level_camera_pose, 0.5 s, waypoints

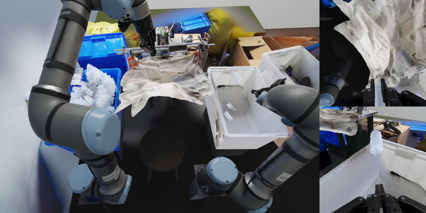R 594 879 693, -52 55 65, 79 1 62, 4. L -34 518 636, 25 96 -7, 29 0 96, 15. Camera 994, -1 83 55, 100 1 0
R648720423448555565579501562004 L492630409525596493529500596015

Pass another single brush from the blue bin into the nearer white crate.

R656725416451553569581500558000 L492630409525597493529500596015
